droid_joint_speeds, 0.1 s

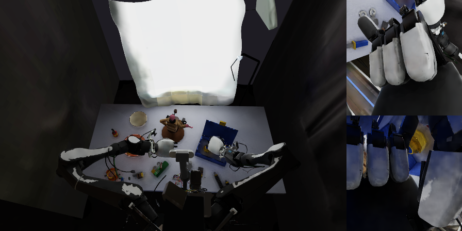R joints -64 -54 53 -3 43 -108, 382 -240 31, 14 -10 -98, -59 -81 0, 15, tips 34 94 73, 35 53 77, 22 77 10, 38 76 -3, 52 74 -17. L joints 33 -40 36 87 -31 33, 309 91 143, 0 0 -100, -3 -100 0, 33, tips 32 -97 74, 33 -39 77, 21 -71 12, 36 -70 -1, 51 -70 -13. Camera -127 9 1200, 53 3 -85, 4 -100 -2

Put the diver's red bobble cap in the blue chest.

[0.05, 0.00, 0.01, -0.01, -0.12, 0.02, 1.00, 0.000, 0.000, 0.000, 0.000, 0.000, 0.000, 0.000, 0.000, 0.000, 0.000, 0.000, 0.000, 0.000, 0.000, 0.000, 0.00, 0.00, 0.00, 0.00, 0.00, 0.00, 0.60, 0.000, 0.000, 0.000, 0.000, 0.000, 0.000, 0.000, 0.000, 0.000, 0.000, 0.000, 0.000, 0.000, 0.000, 0.000]
